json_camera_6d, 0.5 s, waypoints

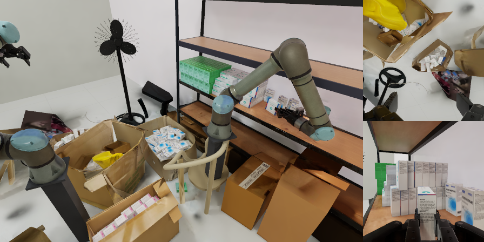R 664 -83 1286, -34 -52 78, 94 -19 28, 21. L -833 -286 958, -14 46 88, -95 20 -25, 87. Camera 1399, 0 -82 -57
{"right": {"position": [0.664, -0.083, 1.286], "rotation": [-0.004, -0.830, -0.558, 0.941, -0.192, 0.278], "gripper": 0.021}, "left": {"position": [-0.833, -0.286, 0.958], "rotation": [0.287, 0.866, -0.409, -0.948, 0.197, -0.250], "gripper": 0.087}}

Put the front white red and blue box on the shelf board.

{"right": {"position": [0.664, -0.077, 1.290], "rotation": [-0.004, -0.830, -0.558, 0.941, -0.191, 0.278], "gripper": 0.000}, "left": {"position": [-0.833, -0.286, 0.958], "rotation": [0.287, 0.866, -0.409, -0.948, 0.197, -0.250], "gripper": 0.087}}
